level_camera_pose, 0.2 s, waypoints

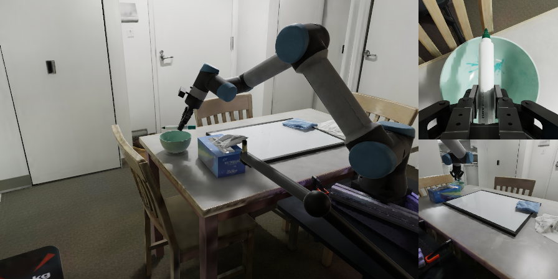R -128 469 1359, -46 89 -2, -5 0 100, 17. Camera 596, 0 37 93, 100 0 0
R468617590454589498495500600017

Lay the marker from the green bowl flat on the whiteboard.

R468617590453588498495500600000
